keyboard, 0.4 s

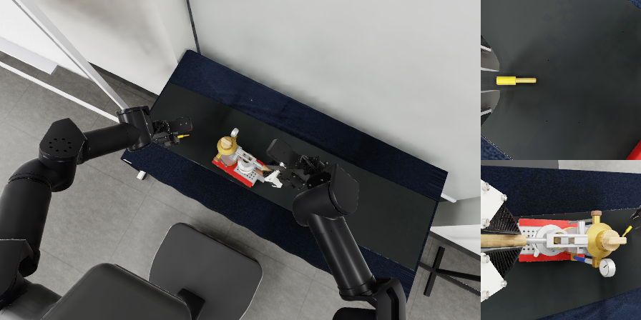R 90 963 209, -34 91 23, 56 -1 83, 18. L -277 1141 394, 15 96 23, 21 20 -96, 23. Camera 1174, -1 97 25, 100 1 0

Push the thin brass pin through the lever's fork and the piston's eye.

R> x18 L> d1 f11 w2
